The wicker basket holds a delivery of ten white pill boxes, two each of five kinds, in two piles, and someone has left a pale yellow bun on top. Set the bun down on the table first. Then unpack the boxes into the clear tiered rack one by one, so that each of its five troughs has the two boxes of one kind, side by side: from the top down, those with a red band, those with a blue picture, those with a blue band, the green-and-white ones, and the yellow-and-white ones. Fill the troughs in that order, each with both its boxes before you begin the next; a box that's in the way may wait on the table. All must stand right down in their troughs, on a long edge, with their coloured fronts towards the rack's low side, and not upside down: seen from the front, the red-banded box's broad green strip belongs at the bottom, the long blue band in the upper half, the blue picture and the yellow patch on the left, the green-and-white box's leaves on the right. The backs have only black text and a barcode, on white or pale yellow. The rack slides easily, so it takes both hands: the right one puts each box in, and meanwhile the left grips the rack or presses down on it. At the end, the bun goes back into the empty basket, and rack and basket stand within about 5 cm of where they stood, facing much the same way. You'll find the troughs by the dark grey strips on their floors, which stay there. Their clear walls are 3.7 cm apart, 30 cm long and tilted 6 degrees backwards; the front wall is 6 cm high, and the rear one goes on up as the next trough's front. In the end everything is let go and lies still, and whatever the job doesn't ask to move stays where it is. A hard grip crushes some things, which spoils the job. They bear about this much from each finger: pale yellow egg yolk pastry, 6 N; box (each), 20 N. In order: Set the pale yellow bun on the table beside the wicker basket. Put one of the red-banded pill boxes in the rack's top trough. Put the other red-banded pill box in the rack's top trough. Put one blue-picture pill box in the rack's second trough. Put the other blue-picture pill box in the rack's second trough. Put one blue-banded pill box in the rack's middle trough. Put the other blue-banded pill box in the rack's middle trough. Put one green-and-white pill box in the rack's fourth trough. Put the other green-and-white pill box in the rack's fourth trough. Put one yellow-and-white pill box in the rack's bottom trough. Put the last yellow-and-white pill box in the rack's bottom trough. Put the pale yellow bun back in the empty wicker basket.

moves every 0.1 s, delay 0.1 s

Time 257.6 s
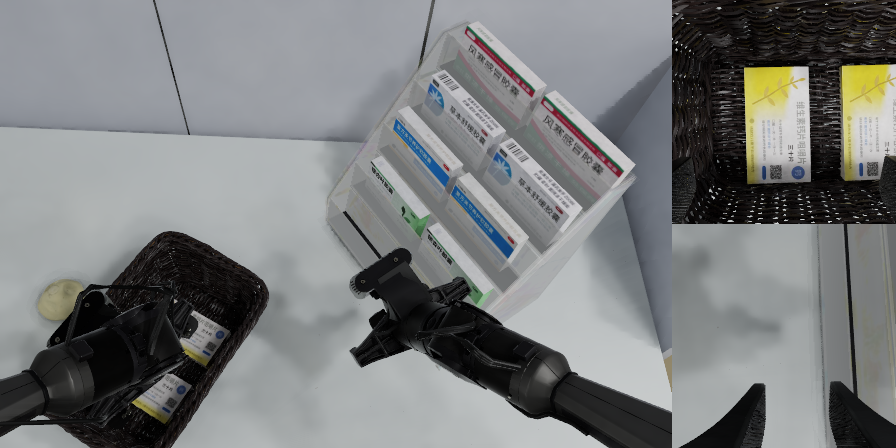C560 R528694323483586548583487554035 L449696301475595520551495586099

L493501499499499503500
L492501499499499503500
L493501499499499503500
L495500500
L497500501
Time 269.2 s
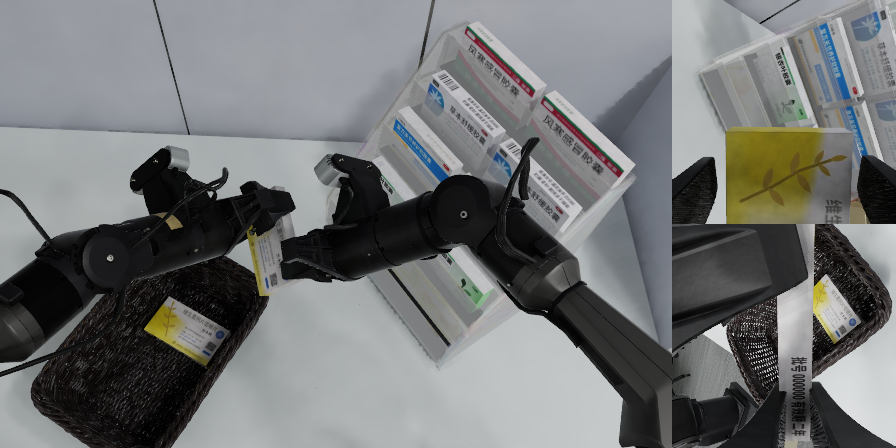C560 R494658319430571507569565531012 L490656335561556556567425502076

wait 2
R505504502 L496498498500501501500
R509508504 L493495495501501502500
R517519508501499494500 L496502500504506504500
R524527511501498488500 L500510507507509507500
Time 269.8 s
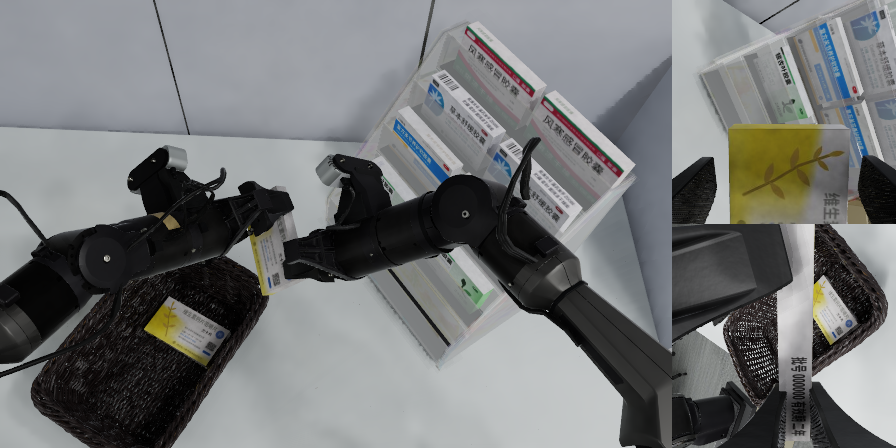C560 R496659320430571508569564533012 L489655335561556556568427499076

R527533512502497482500 L500522518510514510500
R530538512503495477500 L500532525511515511500
R522527507501496483500 L499524520508511508500
R522526508501496482500 L503523520508512507500
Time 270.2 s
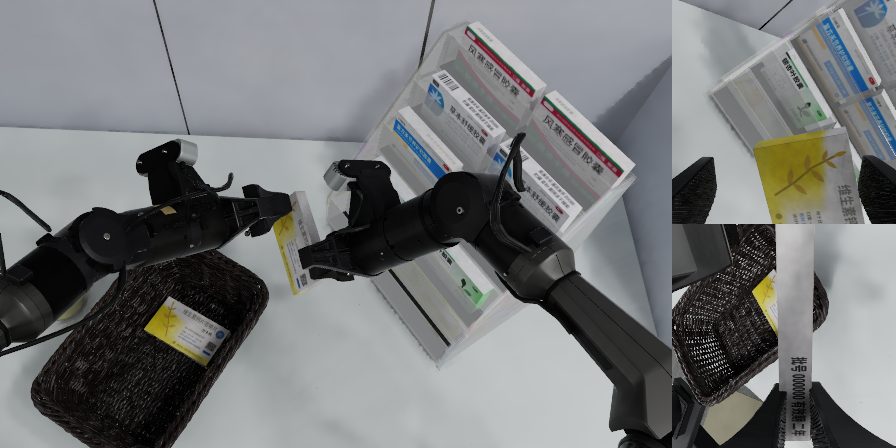C560 R504669325445583510579547539012 L488663341562556554575436480076

R524528508501496480500 L505525522509514508500
R529533511502496476500 L510531526512517510495
R531536511503495474500 L513533527513518511495
R530536510503495473500 L516532526513518511492
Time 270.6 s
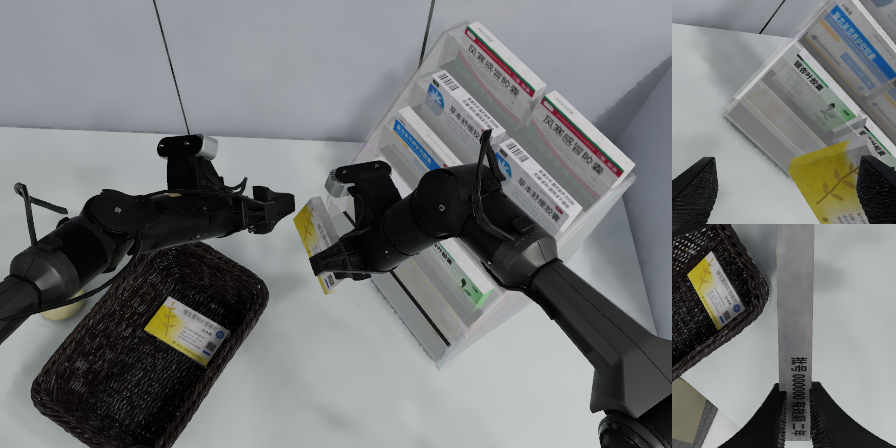C560 R514679330468594512586524546012 L490673351564557551576451458071

R530535510503495473500 L517532527513517511492
R521524506501497482500 L513521517508512506492
R522524506502497482500 L513521516508512506492
R524526507502497480500 L515523519509514507492
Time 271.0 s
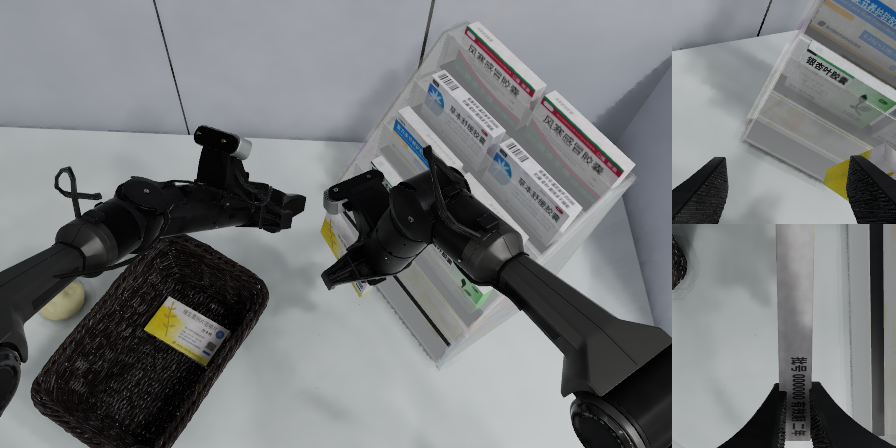C560 R521688333488598515586503551012 L494681359566558548574465442059

R519521504501498484500 L512519514507511506492
R518519503501499485500 L513522515508512506492
R517517502500499487500 L515524518509514507492
R513514499499500490500 L513519514507511505492
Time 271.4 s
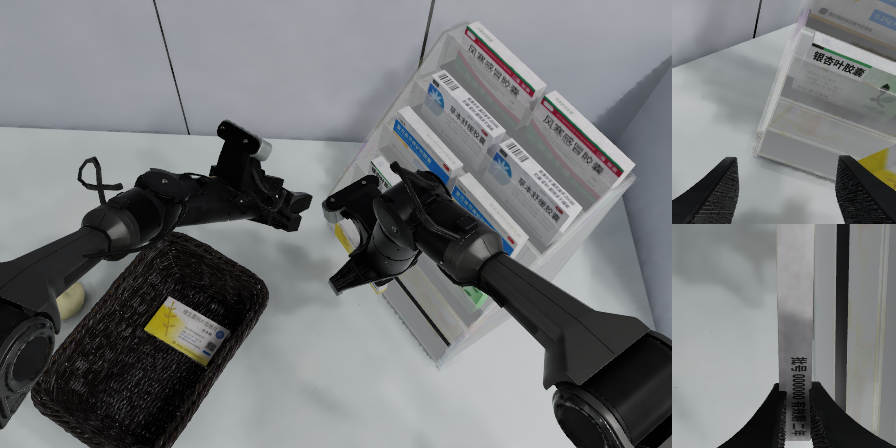C560 R526692336500598519584490554012 L497687364566559546568477431049

R510511497498500493500 L514522515507512506492
R507507494497501496500 L515523515508513507492
R505506493497501497500 L514519513507512506492
R505506493497501497500 L514519509505510505492
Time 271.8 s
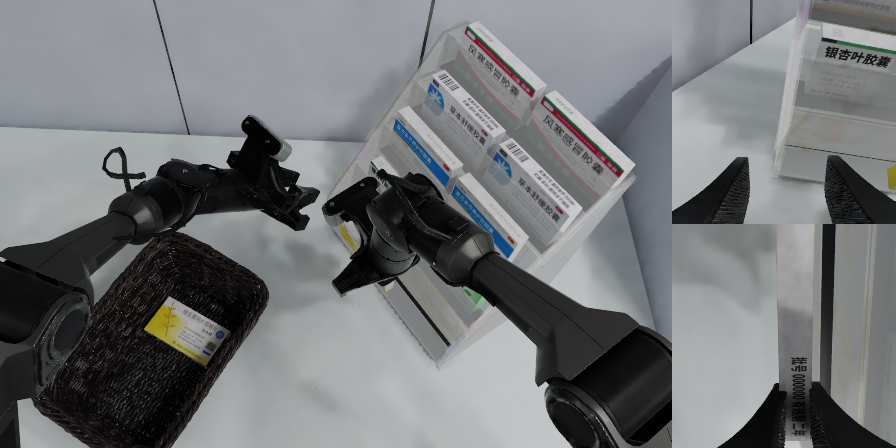C560 R527693337503598520583486554012 L501694371566560544561490422037

R505506493497501497500 L514516507503508504493
R504505494498501498500 L515515506503507503500
R503504496 L516513503502506502500
R502502498 L514511500501505501500
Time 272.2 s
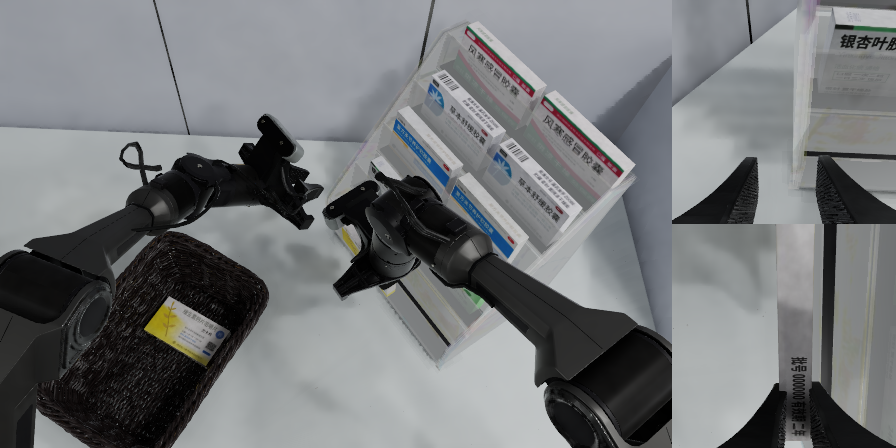C560 R528694335505598518583486554012 L504699375566561543556497418031

L513509499500504500500
L513507498
L513507498
L514506497
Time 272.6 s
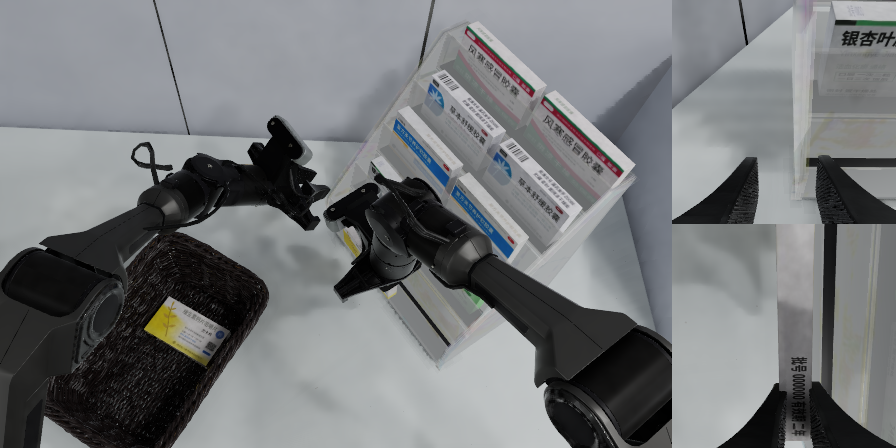C560 R528695335505598518583486554012 L506701377567561542555498416031

L513507497
L511505497
L508504497
L506503497
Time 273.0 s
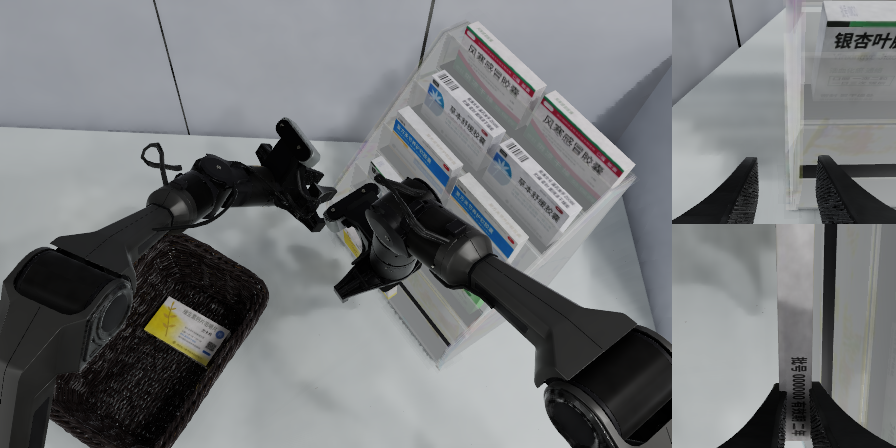C560 R528695335505598518583486554012 L508702377567561542554498416031

L505502496
L505502496
L505502496
L504502497
L503502498
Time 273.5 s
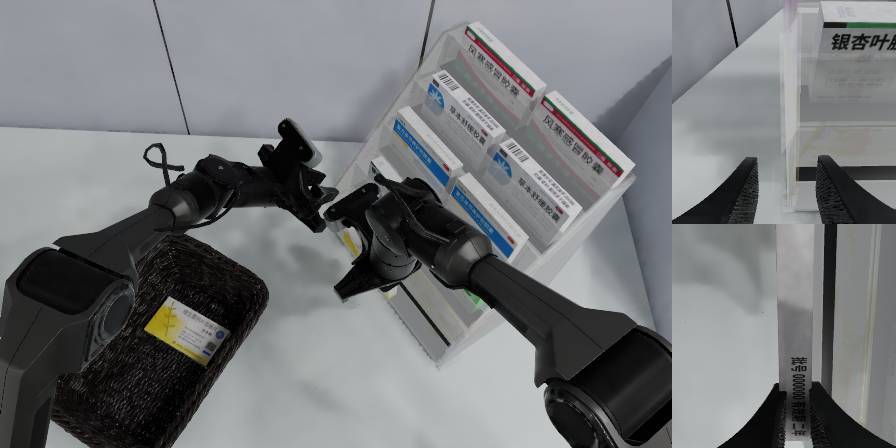C560 R528695335505598518583486554012 L509702376567561541554497416031

hold
hold
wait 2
R500500505 L504502502
R501500510 L507505504
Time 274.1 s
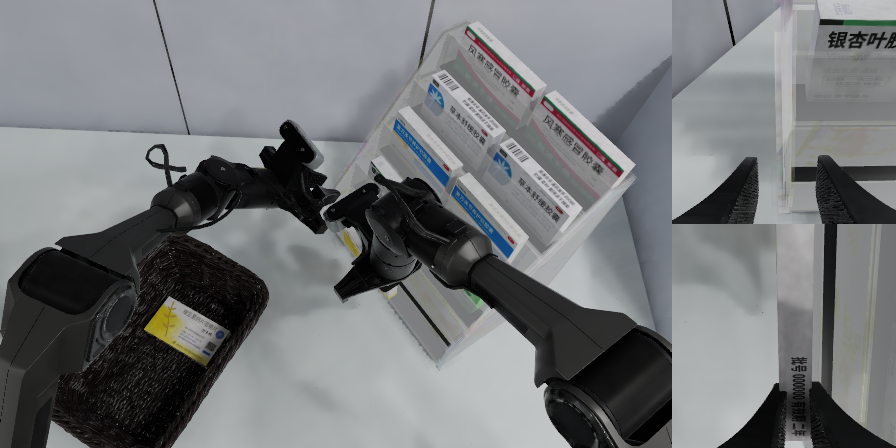C560 R528695335505598518583486554012 L509703376568561541554497416031

R503501520 L512510506
R504502529 L515514508
R505502535 L513513507
R505503536 L510510506
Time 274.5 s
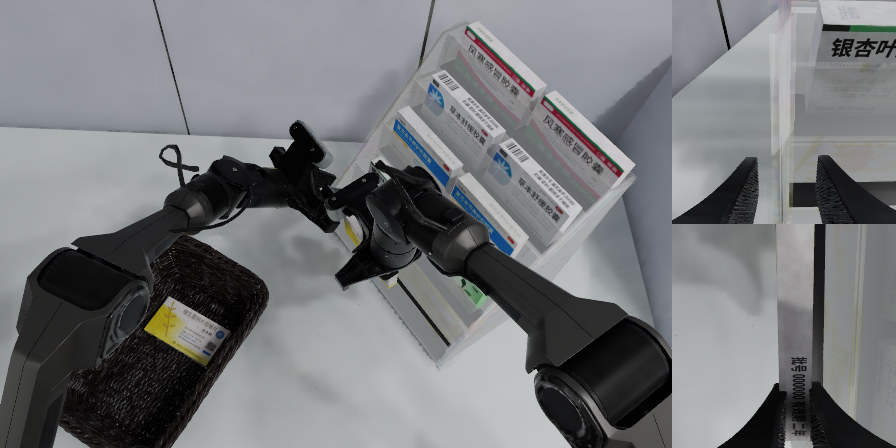C560 R529695342506598518583485554012 L514706378568561540553496415031

R504502529 L504505504500500501495
R502502521 L501502503501500501495
R500505512 L499500501501500501492
R498509506 L499500501501499500492
